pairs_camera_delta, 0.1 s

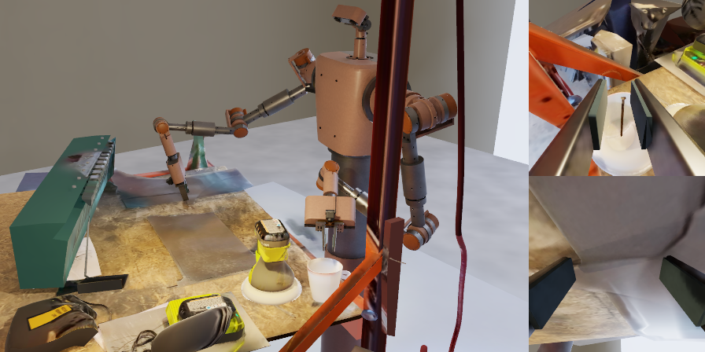R -321 72 2326, 26 90 36, -10 -34 93, 73. L 180 194 1590, -9 76 -65, -99 -4 10, 19. Camera 888, 0 -94 -34

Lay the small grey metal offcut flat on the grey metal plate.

R: position x=-6 y=+6 z=+1 rotation rx=+0.0 ry=+0.0 rz=-0.3 grip=-3 | L: position x=+0 y=+0 z=+0 rotation rx=+0.0 ry=+0.0 rz=-0.1 grip=+1
